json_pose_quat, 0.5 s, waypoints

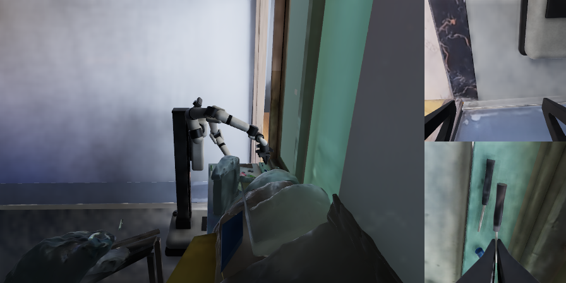R 495 -390 61, 17 1 -99, 97 19 16, 2. L 348 175 -421, -1 -1 -100, -100 1 1, 89. Base. Camera 158 -2054 815, -1 94 -34, 100 1 0
{"right": {"position": [0.495, -0.390, 0.061], "rotation": [0.060, 0.635, 0.768, 0.057], "gripper": 0.002}, "left": {"position": [0.348, 0.175, -0.421], "rotation": [0.007, 0.704, -0.711, 0.001], "gripper": 0.089}, "base": [0.000, 0.000, 0.000]}

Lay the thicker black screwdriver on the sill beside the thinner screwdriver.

{"right": {"position": [0.504, -0.381, 0.053], "rotation": [0.068, 0.691, 0.717, 0.061], "gripper": 0.000}, "left": {"rotation": [0.007, 0.703, -0.711, 0.002]}, "base": [0.000, 0.000, 0.001]}
